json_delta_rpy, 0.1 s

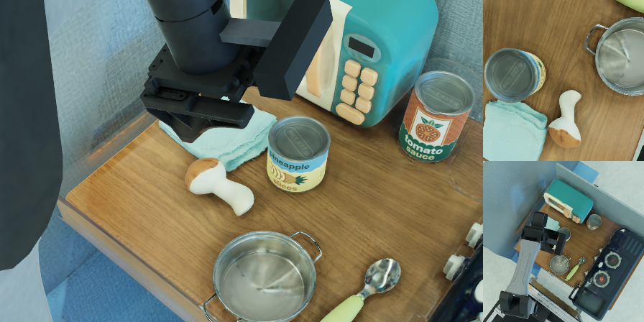R 311 124 120, 15 -21 -97, -96 -26 -9, 48. Camera 21 -177 578, 47 40 -79, 64 -77 0

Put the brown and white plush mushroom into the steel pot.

{"arm": {"position": {"x": -0.2, "y": 0.3, "z": 0.0}, "rotation": {"roll": 0.0, "pitch": 0.1, "yaw": 0.1}, "grip": 0.64}}
